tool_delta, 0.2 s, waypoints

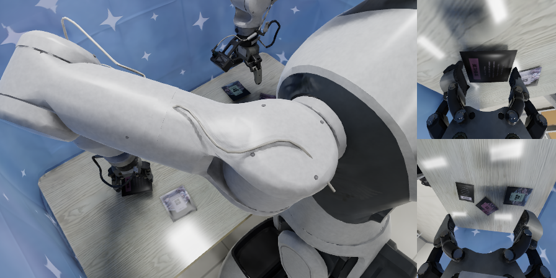R 121 666 730, 4 98 -20, -53 19 82, 121. L -212 791 417, 3 100 2, 98 -3 20, 82. Camera 833, 0 81 59, 100 0 0

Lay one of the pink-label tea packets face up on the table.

R517495499507515519492 L513526466483516504488
